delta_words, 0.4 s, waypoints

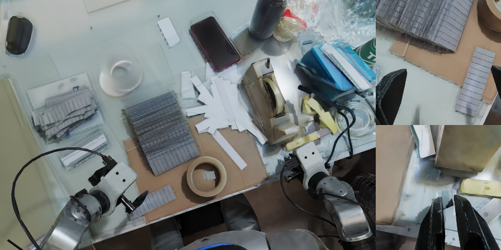R 259 801 78, -32 77 56, 88 2 48, 10. L -131 730 21, 42 81 41, 71 -1 -70, 82. Camera 837, 0 98 20, 100 0 0

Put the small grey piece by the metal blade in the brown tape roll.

R left 62 up 28 near 11 ccw 23 tipright 1 close 6 L tipaway 0 open 1
